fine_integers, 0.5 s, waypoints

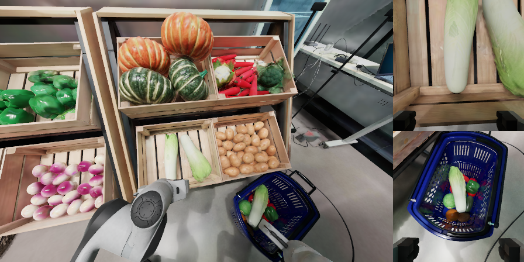R 447 -204 573, 28 -10 -95, -33 -94 0, 78. L 430 290 586, 34 23 -91, 55 -84 -1, 78. Camera 357 120 1160, 58 25 -78, 43 -90 2
44704,-20419,57303,30117,-5191,4596,7800,43046,29017,58641,-28340,-8424,-5979,7800

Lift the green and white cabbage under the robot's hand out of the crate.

48916,-19289,59794,29244,-6606,5761,7800,46711,30956,55489,-28114,-8724,-5928,7800
